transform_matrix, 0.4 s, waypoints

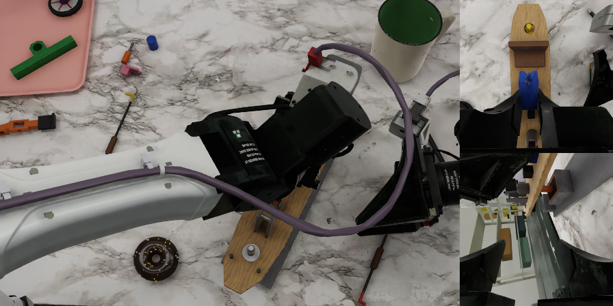R 173 -143 109, -7 98 -21, 14 -20 -97, 87. L 267 -62 122, 64 -32 -70, -44 -90 1, 19. Camera 1 -1 697, 41 6 -91, 4 -100 -5
right matrix: 0.988 0.138 -0.074 0.173 0.100 -0.196 0.976 -0.143 0.120 -0.971 -0.207 0.109; gripper: 0.087
left matrix: 0.635 -0.438 0.636 0.267 -0.302 -0.899 -0.318 -0.062 0.711 0.010 -0.703 0.122; gripper: 0.019

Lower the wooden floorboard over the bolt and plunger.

right matrix: 0.988 0.136 -0.077 0.172 0.104 -0.201 0.974 -0.144 0.117 -0.970 -0.213 0.109
left matrix: 0.646 -0.443 0.622 0.266 -0.317 -0.897 -0.309 -0.060 0.694 0.002 -0.720 0.091; gripper: 0.005
